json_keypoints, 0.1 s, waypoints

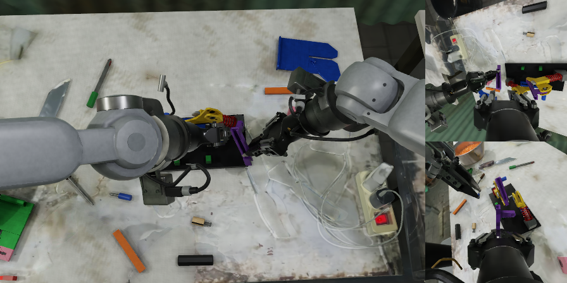R 421 -92 125, -6 60 -80, 91 -30 -29, 9. L 423 -35 228, 34 -44 -83, 14 90 -42, 33. Camera 119 -7 996, 35 -2 -94, -5 -100 0
{"right": {"points": [427.4, -164.1, 220.9, 407.4, -87.9, 129.2, 434.1, -96.7, 120.8]}, "left": {"points": [381.6, 17.8, 327.2, 426.5, -11.7, 216.7, 419.4, -59.1, 239.1]}}

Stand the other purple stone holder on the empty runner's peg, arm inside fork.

{"right": {"points": [427.9, -161.3, 220.8, 410.7, -85.0, 129.3, 428.7, -91.0, 123.1]}, "left": {"points": [384.5, 12.8, 325.4, 430.9, -16.9, 215.4, 422.1, -65.4, 238.2]}}
